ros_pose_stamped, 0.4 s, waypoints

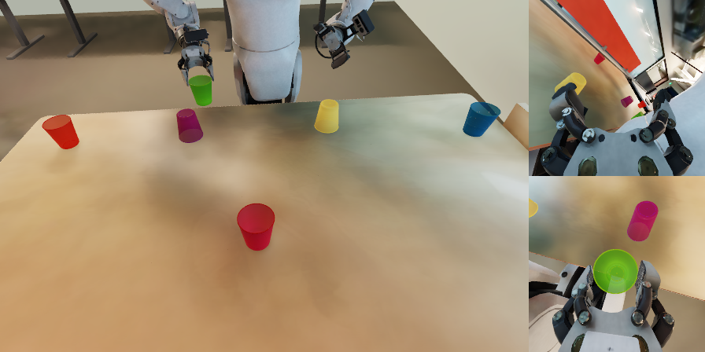R 85 -203 100, 78 25 -57, 30 -95 0, 78. L 80 202 196, 93 -33 14, -32 -57 76, 119. Camera 992 1 552, -71 -1 -70, 2 100 -3
right_pose: {position: {x: 0.0852, y: -0.2030, z: 0.1002}, orientation: {x: -0.877, y: -0.135, z: -0.456, w: 0.072}}
right_gripper: {position: 0.0781}
left_pose: {position: {x: 0.0803, y: 0.2022, z: 0.1958}, orientation: {x: 0.632, y: 0.172, z: 0.621, w: 0.430}}
left_gripper: {position: 0.1194}

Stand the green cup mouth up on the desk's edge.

right_pose: {position: {x: 0.0822, y: -0.2060, z: 0.0963}, orientation: {x: -0.877, y: -0.135, z: -0.455, w: 0.070}}
right_gripper: {position: 0.0555}
left_pose: {position: {x: 0.0803, y: 0.2022, z: 0.1958}, orientation: {x: 0.631, y: 0.172, z: 0.622, w: 0.430}}
left_gripper: {position: 0.1202}
